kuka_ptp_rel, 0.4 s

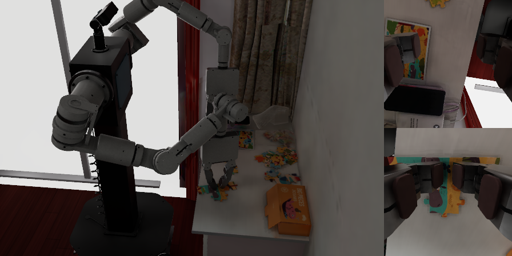R joints 159 -100 50 54 -143 114 -65, 508 -149 8, 1 1 -100, 97 26 1, 24. L joints 142 -108 -87 -66 151 60 82, 500 182 121, 2 -20 -98, -99 -13 1, 102. Camera 539 -1560 1284, -9 82 -56, 99 10 0

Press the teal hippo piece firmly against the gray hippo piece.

R: PTP_REL {A1 0.85, A2 0.02, A3 0.32, A4 0.33, A5 0.20, A6 1.04, A7 0.30}
R: GRIP(48.5)
L: GRIP(101.2)
